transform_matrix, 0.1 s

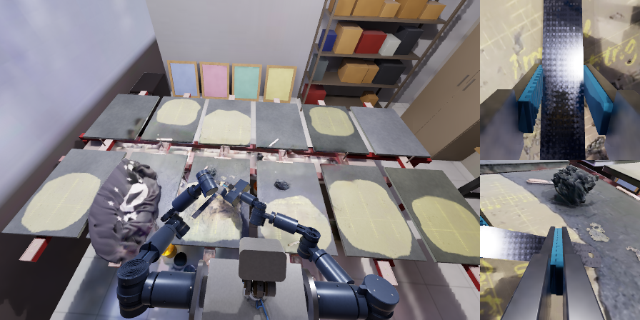R 567 166 43, 59 70 -40, 80 -59 14, 0. L 517 203 40, 24 -13 -96, -47 -88 0, 28. Camera -55 58 1063, 64 2 -77, 5 -100 2
right matrix: 0.135 0.796 0.590 0.567 0.402 -0.588 0.702 0.166 0.906 0.143 -0.399 0.043; gripper: 0.000
left matrix: 0.850 -0.468 0.244 0.517 -0.449 -0.884 -0.131 0.203 0.277 0.002 -0.961 0.040; gripper: 0.028

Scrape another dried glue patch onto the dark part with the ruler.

right matrix: 0.112 0.792 0.601 0.565 0.406 -0.588 0.699 0.158 0.907 0.165 -0.387 0.059
left matrix: 0.865 -0.412 0.285 0.507 -0.390 -0.911 -0.134 0.199 0.315 0.005 -0.949 0.050; gripper: 0.000
